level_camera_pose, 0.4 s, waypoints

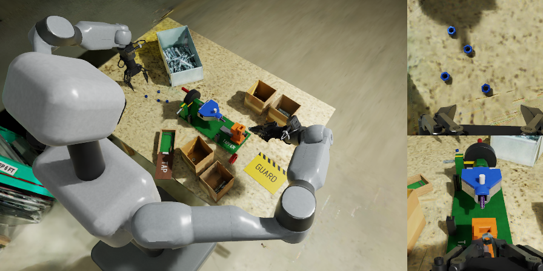R 212 989 636, -61 61 50, 64 0 77, 14. L -326 1081 961, 19 96 -20, -73 0 -68, 88. Camera 1143, 0 85 52, 100 0 0
R553747409439561550564500577014 L419770490519596480427500432088

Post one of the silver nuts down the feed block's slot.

R550749412430544556562500578000 L419770490519596480427500432089
